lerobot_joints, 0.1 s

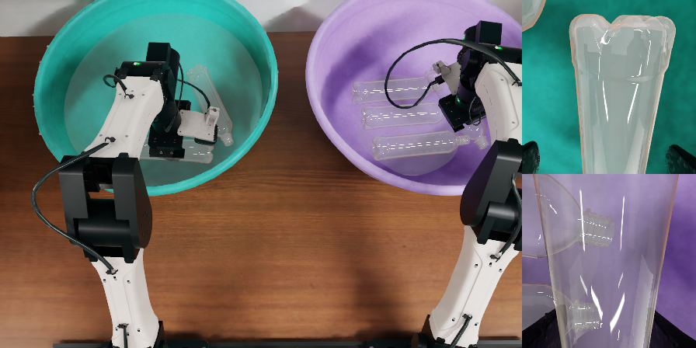R joints -12 132 114 -62 16 -33, 470 -389 77, 10 -31 -95, 32 -89 33, 50. L joints -3 126 103 -65 -1 90, 432 226 63, 4 0 -100, -100 6 -4, 77. Camera 19 34 900, 37 1 -93, -1 -100 -2
{"right_j1.pos": -11.6, "right_j2.pos": 132.4, "right_j3.pos": 113.8, "right_j4.pos": -62.1, "right_j5.pos": 16.4, "right_j6.pos": -32.6, "right_grip.pos": 54, "left_j1.pos": -3.0, "left_j2.pos": 126.4, "left_j3.pos": 102.9, "left_j4.pos": -64.9, "left_j5.pos": -0.5, "left_j6.pos": 90.3, "left_grip.pos": 83}

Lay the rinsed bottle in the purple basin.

{"right_j1.pos": -11.8, "right_j2.pos": 131.3, "right_j3.pos": 112.4, "right_j4.pos": -60.6, "right_j5.pos": 15.8, "right_j6.pos": -33.3, "right_grip.pos": 8, "left_j1.pos": -3.1, "left_j2.pos": 128.9, "left_j3.pos": 100.9, "left_j4.pos": -63.0, "left_j5.pos": -0.9, "left_j6.pos": 90.3, "left_grip.pos": 84}
